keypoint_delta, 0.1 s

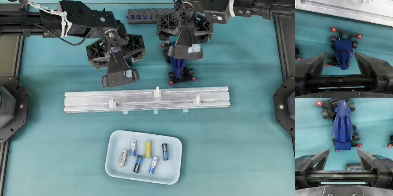R 99 715 383, -1 100 2, -100 -1 7, 66. L -82 712 312, 2 100 0, -98 2 -21, 66. Camera 792, 0 96 27, 100 0 0

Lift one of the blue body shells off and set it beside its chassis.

R500506499503499499503501499 L500509496494498500494503498
